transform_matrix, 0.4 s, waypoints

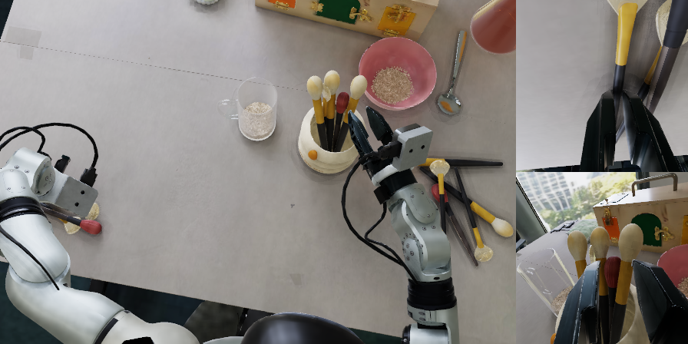R 405 -25 151, 79 61 -7, 57 -77 -30, 24. L 190 444 13, -3 16 -99, -99 11 5, 7. Camera 91 54 908, 24 6 -97, 25 -97 0
right matrix: 0.239 0.568 0.787 0.405 -0.198 -0.765 0.612 -0.025 0.951 -0.302 -0.070 0.151; gripper: 0.024
left matrix: -0.114 -0.993 -0.031 0.190 -0.981 0.107 0.163 0.444 -0.159 0.049 -0.986 0.013; gripper: 0.007

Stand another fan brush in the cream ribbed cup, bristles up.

right matrix: 0.246 0.561 0.790 0.404 -0.192 -0.771 0.607 -0.027 0.950 -0.301 -0.082 0.146
left matrix: -0.116 -0.993 -0.028 0.190 -0.981 0.110 0.157 0.444 -0.153 0.046 -0.987 0.022; gripper: 0.000
